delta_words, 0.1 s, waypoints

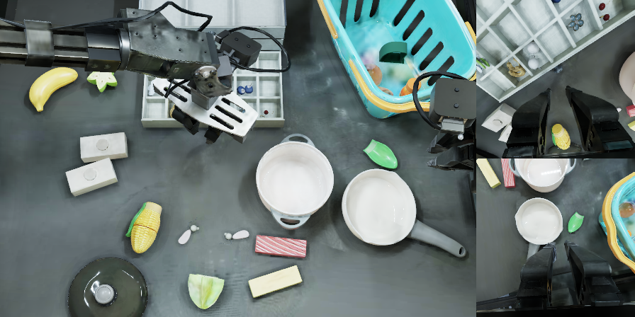R 271 704 278, -45 89 7, 16 0 99, 11. L -48 801 353, -2 100 0, 85 2 -53, 19. Camera 850, 1 93 36, 100 -1 0

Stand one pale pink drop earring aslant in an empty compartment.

R right 0 tipaway 0 close 1 L right 11 up 8 near 16 tipaway 1 cw 21 tipright 2
